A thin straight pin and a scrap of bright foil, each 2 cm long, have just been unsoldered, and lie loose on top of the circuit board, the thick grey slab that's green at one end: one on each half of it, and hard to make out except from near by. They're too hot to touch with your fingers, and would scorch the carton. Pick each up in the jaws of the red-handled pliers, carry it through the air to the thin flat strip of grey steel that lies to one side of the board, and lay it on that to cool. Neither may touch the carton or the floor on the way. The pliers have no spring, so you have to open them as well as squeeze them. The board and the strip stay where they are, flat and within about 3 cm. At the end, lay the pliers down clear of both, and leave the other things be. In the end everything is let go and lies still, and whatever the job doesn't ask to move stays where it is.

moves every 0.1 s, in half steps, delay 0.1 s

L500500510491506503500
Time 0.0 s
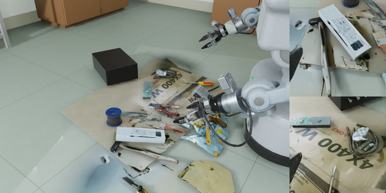C533 R574639598417555503503499600102e714551583 L528643442432559544556502583102e656558382

L503502521481514505500
L505500535475522506500
L502500541473524506500
L501498543473526506500
L503498543472526508500
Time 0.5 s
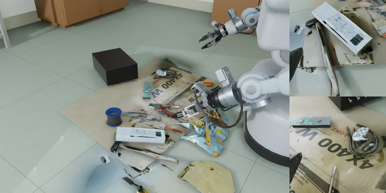C533 R574639598417555503503499600101e714551583 L529645447436565542567520571102e650557378

L503500543472528508500
L505502545473528506500
R496500499500498500500 L501502543473528506500
R492500499500496498500 L503502545475528506500
R484502498503492496500 L505502545475530506500
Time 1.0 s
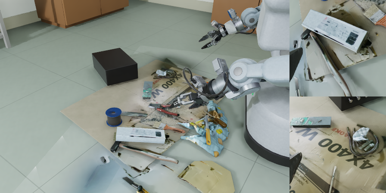C533 R574639598417555503503499600101e714551583 L530646455442571539579539548102e638557372

R479500495503490496500 L505504545475530504500
R475502492503486496500 L503504545477530504500
R473504492505486497500 L503504545477532504500
R466504495505484495500 L505506543477532504500
R463504490505480495500 L503504543477532504500e436520506
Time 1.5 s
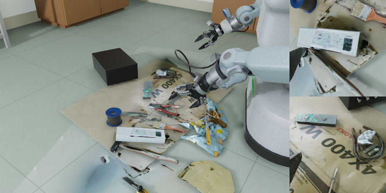C533 R569640596419559496492496600101e708552591 L531648465449578536586550511102e618559368

R459500493505478495500 L503506543477532504500e443526513
R459504491505478493500 L501506543477532504500
R453504493507478493500 L502508541479534503500
R451504490507476493500 L502508539479534503500
R449504490507474491500 L500508538479534503500e463538531
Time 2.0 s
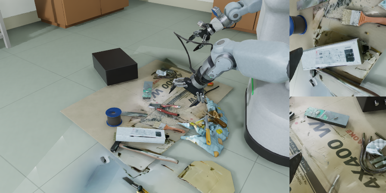C533 R558641594425564483472493596101e696554603 L532650474457584532582552475102e603564371

R447504492507472491500 L502510541479534503500e472544536
R443502491507472493500 L500510540481532503500
R440504493507472491500 L500510538482534501500
R441504491509472491500 L502510539482536501500
R436500492509472493500 L500510536482536501500e466532539
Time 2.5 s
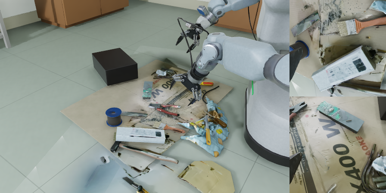C533 R546643590437572470448491585101e678558613 L533653483465589528568545442102e592572379

R439502490507472491500 L502512537484536501500e469532542
R436502492507472491500 L500512536484534501500
R436500492507472493500 L499512534484534501500
R438502492507472493500 L500512536484536499500
R440502493507472491500 L499512532484536499500
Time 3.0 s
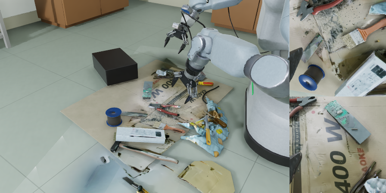C533 R532644587453579460427491568101e656566616 L534656492473593524545534417102e583578389

R440502493507474491500 L499512534486536500500
R440500493507474493500 L499514532486538500500
R444502493507476493500 L499514532486538500500
R448504494507478493500 L497512532486538498500
R450504494505478493500 L499512532486538498500e445494540
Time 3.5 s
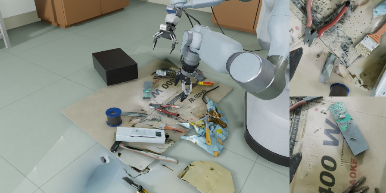C533 R519645584469584456412493548101e632569615 L535660500481596520514522403102e572581399

R456504495505478493500 L497514530488536498500e445488538
R458502497505480493500 L498514528488538498500
R462502498505484493500 L498514526488538498500
R464502498505486495500e429470489 L500514528490538496500
R472502500505486495500e438468492 L500514526490538496500
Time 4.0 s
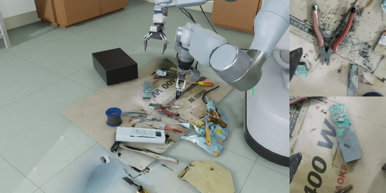C533 R509646581483587455405497531101e612567610 L536663508490598515480512403102e561580409

R477504503505488495500 L498512524492534497500e445472538
R486502500503494496500 L498508516494522497500e448466524
R491502503502496498500 L491506507494520499500
R495502503 L498506512496520497500
R494500499502496498500e483478505 L500506514496520497500e461470526
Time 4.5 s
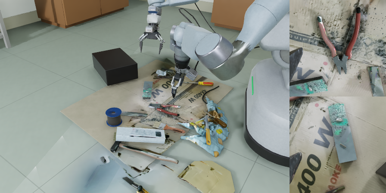C533 R505647581489589456403499524101e602563608 L536665513496599511457508410102e551575417

R494502499e483476507 L498506512496518497500e456462525
R495500505 L493506507496518499500
R499502504 L498506510496520499500
L501506508496514499500e468468523
L497502506e471470516
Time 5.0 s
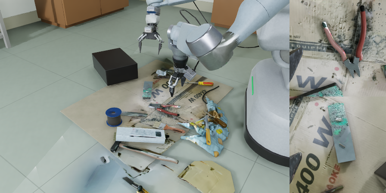C533 R504647581490589456403500522101e599560608 L537667516501600509443508418102e545570422

Re495490503 L490500496
Re495490503
R499500504
hold
hold
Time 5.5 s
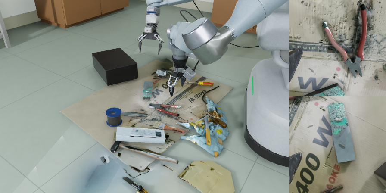C533 R504647581490590457402500522101e599559609 L537667516500600508442506419102e542567424

hold
hold
hold
hold
L486514496500500502460
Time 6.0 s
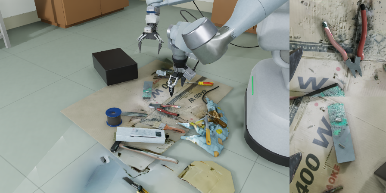C533 R504647581490589456402500522101e599559609 L537667516500600508442506419102e542567424

L475528494499500504460
L470546487499500508460
L472556487498500510460e490492515
L478564486498500510466e489492520
L472558487496502512478
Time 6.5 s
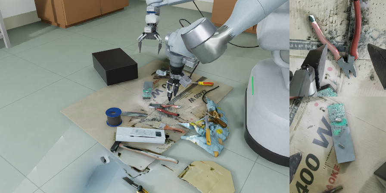C533 R504647581490589456403500522101e599559609 L530676515494599509442504419042e542567426

L485540490497500508492
L495536493
L499536496e495498517
L497536493e493496519
L493528493
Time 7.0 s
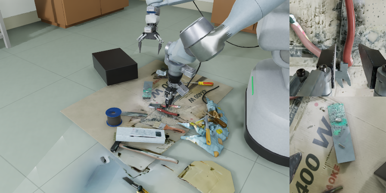C533 R504647581490589456403500522101e599559609 L527686514490599508441500419027e541568430

L492518497
L496516497
L502516498
L503518496e494494513
L504518499e492494515
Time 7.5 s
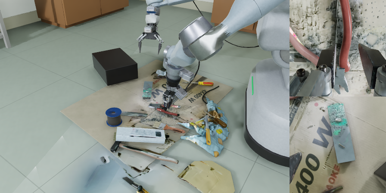C533 R504647581490589456403500522101e599559609 L526690513489599508442500419027e541568432

L498516498
L496512497
L498506498
L502504498
L504502501
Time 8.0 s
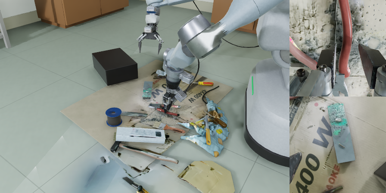C533 R504647581490589456403500522101e599559609 L525693513489599507441500419027e540567434

L504502501
L504502499
L502502498
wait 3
L500506500
L500512500
L500512500
L500512500
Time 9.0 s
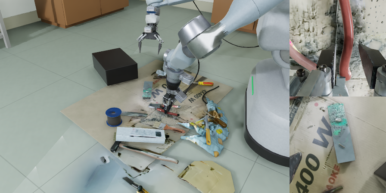C533 R504647581490589456403500522101e599559609 L526694513489599507441500419027e540568434

L498512502
L500508502500500502473
L500502500500500502473e495494507
L502500500500500500484e493492507
L502500500500500500488
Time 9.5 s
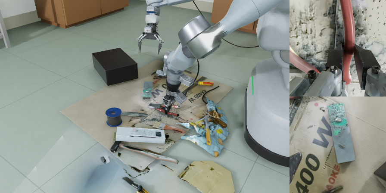C533 R504647581490589456403500522101e599559609 L525696513488599507442499419013e540568436

L502500500500500500488
L502500500500500500488
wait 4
R500498502500496500460 L501478504500498498490
R499496504500494502460 L503458509499496496490
R497492504500494502460 L501442531499484492490
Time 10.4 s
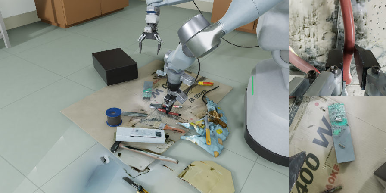C533 R504647581490589456402500521083e599558609 L527694513490599506442499418014e540567436

R497490506500492502460 L505434547500472488490
R497492506502494500466e491480507 L502456541503480492490
R497492504502494500478e491476507 L497462542503480492490
R499492508502492502492 L502462541500470486490
R498490510502492502500 L499456559504464485490
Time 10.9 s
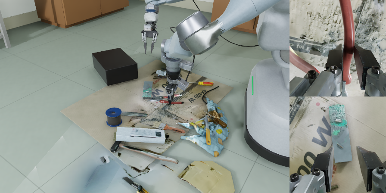C533 R503644581491589456401498515028e597555609 L531684520500600503460503409014e539566438

R498490510500494502500 L493458558504464485490
R497488508500492502500 L492464553504464485490
R497488506500492502500e487478504 L489466557506464485490
R495488505502492502500e487476504 L487468555506464485490
R500492512504492501500 L488472551506464485490
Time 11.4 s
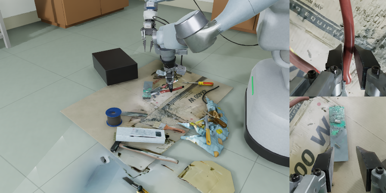C533 R502641583492589455400496509028e595552609 L532674534514599509491511401014e539567445

R500492510502492500500 L490476551508464485490
R497492506500492502500 L488478551508464485490
R495490505500492502500 L486478548510466485490
R497490506500494502500e489478502 L484478548512466488490
R497490506502494502500e489476504 L483480546512464488490
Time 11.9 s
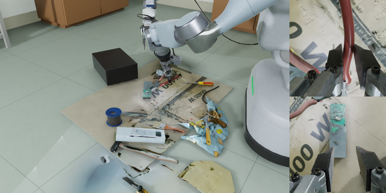C533 R501639584494589454400494503028e593550609 L531668547522595522523517404013e541570449

R500494512504492501500 L484480548514464488490
R499494506502492502500 L483482546516464488490
R497492504500492502500 L481484542516464488490
R499494506500492502500 L478486537514464490490
R497494506500494502500e488480498 L478486537515464492490
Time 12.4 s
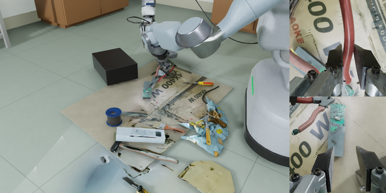C533 R501637585495589455400492497028e591547609 L528665557523589539550524417013e544573448

R499494504502494500500e488478500 L480486537517464493490
R501496508504492501500 L482486536517466493490
R497496504502492502500 L483486534519466495490
R497498504500492502500 L481486533519466495490
R500500502500492500500 L483490528519466495490
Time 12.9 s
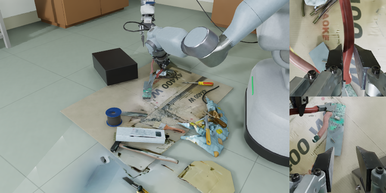C533 R500636586496589455401490491028e589544609 L523661568511580559577531444013e550580443

R498500502502492500500e486484496 L481490529519464497490
R498502500502492502500e488482496 L484492526518466499490e533526483
R499502504502494502500 L488492522516470501490e530522487
R502504502 L492494513510480502490
R500504498500496500500 L494496511510482500490
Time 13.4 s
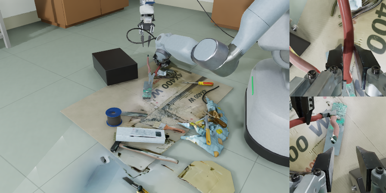C533 R500636586497589455402489485028e586542608 L519660574494570571589536472013e558587440

R501506496 L488492514512480502490
R501508496500494500500 L490494515512480502490
R502508498 L494496511508486501490
R503512496e492490497 L493496509508486501490
R503514496502496500500e492490497 L488496510510482502490
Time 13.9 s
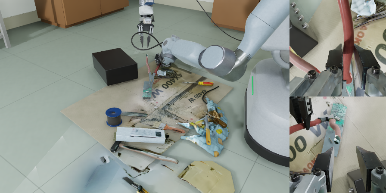C533 R499637585498589454402488483028e585542606 L517660577482564574591539489013e565591439

R504510503 L495498507506488501490e508504501
Le494496499
L492494501
L488492500
L490494498
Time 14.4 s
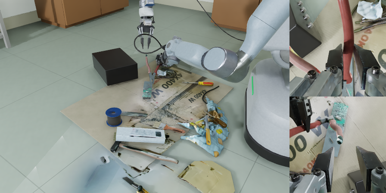C533 R499639585498589455402489481028e584541606 L517660578477562575592539496013e567592439

L492494499
L494496501
L496496501
L496498501
hold
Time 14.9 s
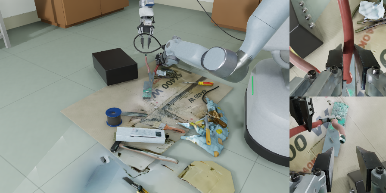C533 R499639585498589455403488481028e584541606 L516659578477562575592540496013e566592439

hold
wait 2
R501514492
R501528482
R504538476
R505536481
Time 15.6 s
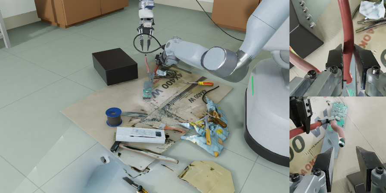C533 R499641583498589455403488480028e584542605 L516659578477562575592540496013e566592439

R504530488
R502524490
R501516494
R501514494
R501516494
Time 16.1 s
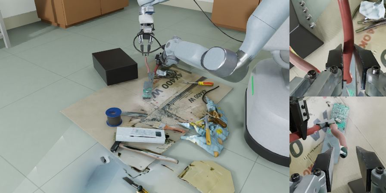C533 R499647580498589455403488480028e582545602 L516659578477562575592540496013e566592439

R503518492
R503518494
R503516494
R503512496
R502506498500500500472
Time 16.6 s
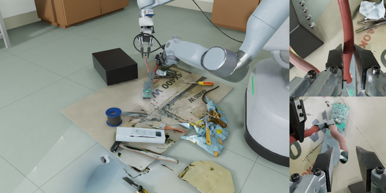C533 R499650578498589455403488480028e582546601 L516659578477562575592540496013e566592439

R500504500500500500472
R502504498500500500482
R502502498498500500490
R502502500498500500490
R500502500500502500490
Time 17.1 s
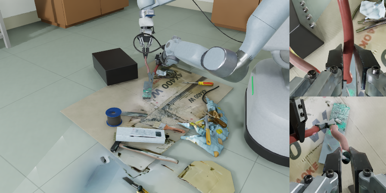C533 R499650578498589455403488480011e582546601 L516659578476562575592540496013e566592439

hold
hold
hold
hold
L502498500500500500514
L502498500500500500512
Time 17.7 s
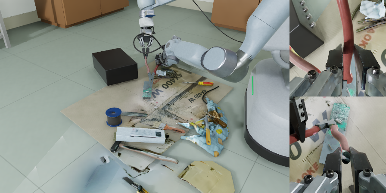C533 R500651578498589455403488480011e582547601 L516659578476562575592540496013e566592439

L502500500500502500510
L499506496
L497506493
L499506496
L499504496
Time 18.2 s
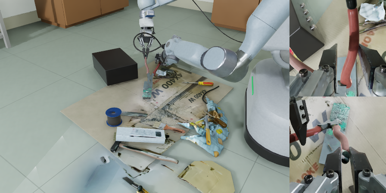C533 R500651578498589455403488481010e582547601 L516659579477561576592540496024e566592439

R498496502504496501490 L498500502504496501500
R496494501508492503490 L497498508510492504500
R493490505517486507490 L501500518511490510500
R495490507523482508490 L504504527508490513500
R495488505525480508490 L509506534506492515500
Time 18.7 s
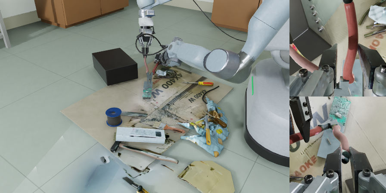C533 R499650580498593463404487474010e582544602 L514658581469556577589545503024e569594441

R493490503525478508490 L509510534501492516500
R496496501525478508490 L511516532499490518500e510504538
R498500502523480508490 L511518532498488516500e508502540
R502502498514486504490 L509516520496494510500
R502504498512488504490 L503510517503496509500
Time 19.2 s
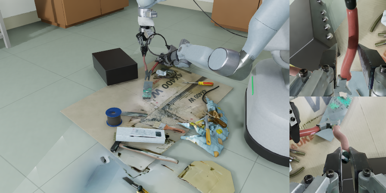C533 R497649581496598483411489455010e582538605 L515660589454549574581558512024e573596449

R500508502513488506490 L496512512505492509500
R502508498514490504490 L506518513503492507500
R504506499510492502490 L509516509501496504500e501498518
R503508496508492503490 L502512502506494499500e500498512
R501512496510492504490 L496508501513490496500
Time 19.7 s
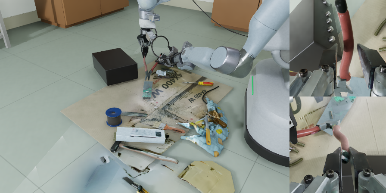C533 R498650581494599492415491448010e582537605 L515662592447544573576562518024e576597454

R503510496508494501490 L498506502511492496500
R501508494504496501490 L502512498507494495500
R501508496504496503490 L497508495507494495500
R502508498 L500506498505496497500e495498503
R504506499 L504504499e492496501
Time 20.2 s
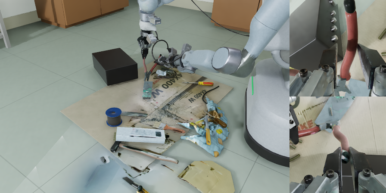C533 R498652580492600496418491444010e581537604 L514663591444540573577558528024e578597456

R502504500
hold
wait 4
R502500498 L500500498502500502500
R505502495 L499500496503500505500
R507504491 L504506490
